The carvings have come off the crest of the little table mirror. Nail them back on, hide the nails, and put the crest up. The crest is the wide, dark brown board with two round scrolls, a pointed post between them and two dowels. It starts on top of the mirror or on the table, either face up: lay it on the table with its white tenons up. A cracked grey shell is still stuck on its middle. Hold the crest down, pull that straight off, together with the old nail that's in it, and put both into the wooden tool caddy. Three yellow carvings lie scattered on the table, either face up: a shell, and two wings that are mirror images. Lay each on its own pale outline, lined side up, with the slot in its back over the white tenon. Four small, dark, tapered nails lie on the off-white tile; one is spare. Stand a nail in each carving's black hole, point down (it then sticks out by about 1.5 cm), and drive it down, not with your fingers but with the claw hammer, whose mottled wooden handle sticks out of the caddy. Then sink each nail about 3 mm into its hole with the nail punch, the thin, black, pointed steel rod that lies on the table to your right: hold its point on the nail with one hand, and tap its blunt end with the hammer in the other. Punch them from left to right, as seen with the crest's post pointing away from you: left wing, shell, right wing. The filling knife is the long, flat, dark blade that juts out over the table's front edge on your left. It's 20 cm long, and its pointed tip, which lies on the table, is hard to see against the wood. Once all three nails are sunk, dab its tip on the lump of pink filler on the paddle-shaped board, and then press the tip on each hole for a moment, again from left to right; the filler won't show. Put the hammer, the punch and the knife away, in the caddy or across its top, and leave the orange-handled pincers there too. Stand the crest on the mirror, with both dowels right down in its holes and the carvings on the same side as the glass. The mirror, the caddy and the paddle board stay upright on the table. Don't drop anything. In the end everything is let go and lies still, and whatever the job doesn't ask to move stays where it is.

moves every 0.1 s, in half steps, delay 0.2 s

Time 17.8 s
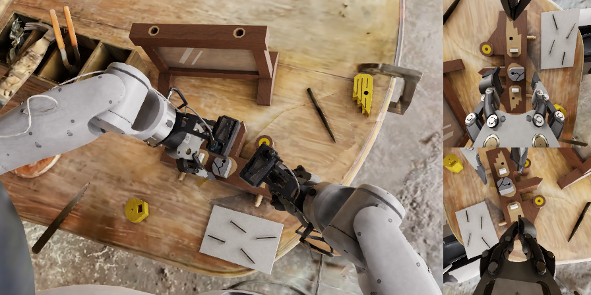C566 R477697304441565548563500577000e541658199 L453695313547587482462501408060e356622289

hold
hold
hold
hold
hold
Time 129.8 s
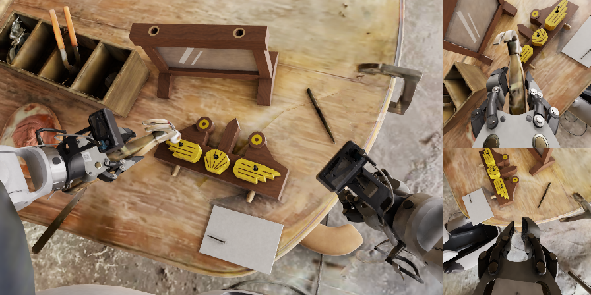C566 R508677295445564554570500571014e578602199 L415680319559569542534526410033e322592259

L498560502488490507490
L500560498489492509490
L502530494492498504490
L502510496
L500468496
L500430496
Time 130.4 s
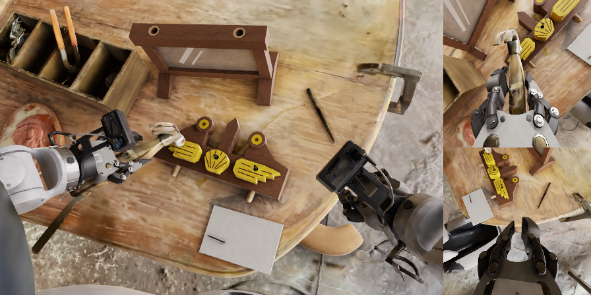C566 R508677295445564554570500571014e578602199 L415688319554573541538522410033e324595263

L502470504
L502536506
L498574496
L500546494
L502516496
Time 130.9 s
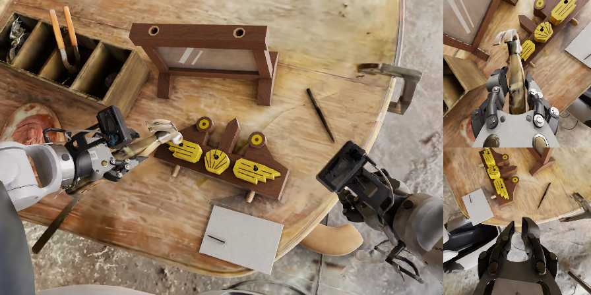C566 R508677295445564554570500571014e578602199 L415688319554574541538522410033e323594261

L500464494
L500422494
L522432497
L542470493
L553498477
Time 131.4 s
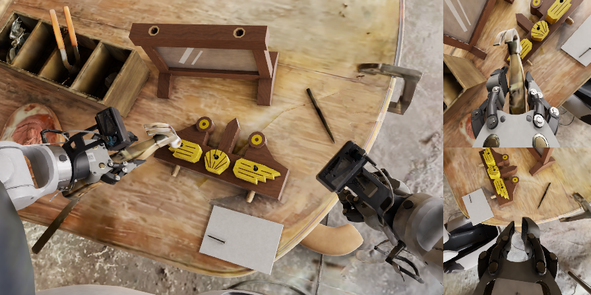C566 R508677295445564554570500571014e578602199 L415680319554574541539521410033e323594261

L555500475
L549502477
L541500479
L533500484
L519500489e504516504
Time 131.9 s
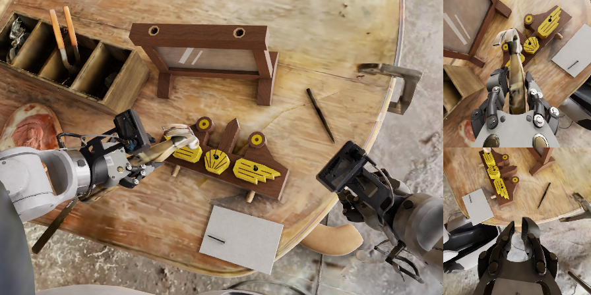C566 R508677295445564554570500571014e578602199 L426680314554574541539521410033e326596266

L515500491e502516502
L518498493
L522496493
L518496495
L516498495
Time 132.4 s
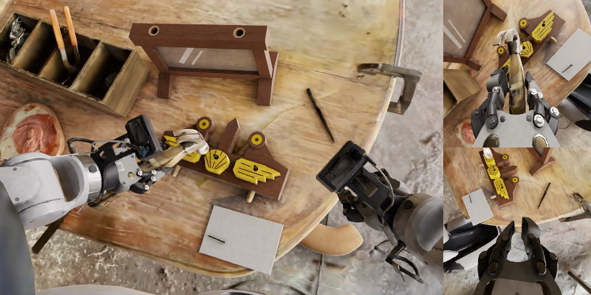C566 R508677295445564554570500571014e578602199 L430681312554574540538521410033e327600268

L518498493
L516496493
L510496495
L504498500
L504498500
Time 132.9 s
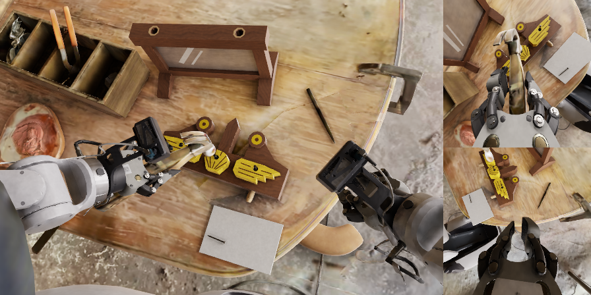C566 R508677295445564554570500571014e578602199 L433681310554574540538521410033e329602270

L504498500
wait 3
L500526500496498502490
L500552498492498506490
L498542498492498506490
L500514500
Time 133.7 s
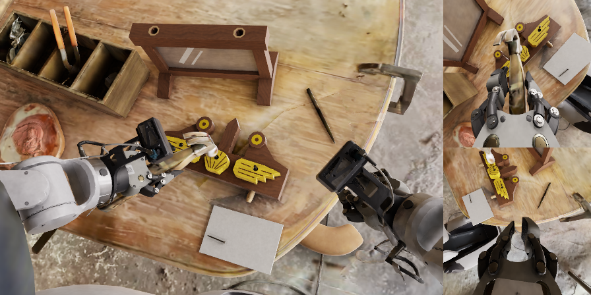C566 R508677295445564554570500571014e578602199 L434685310552576539538520410033e329603271

L496478498
L496448498
L500486504
L502540508
L496556500
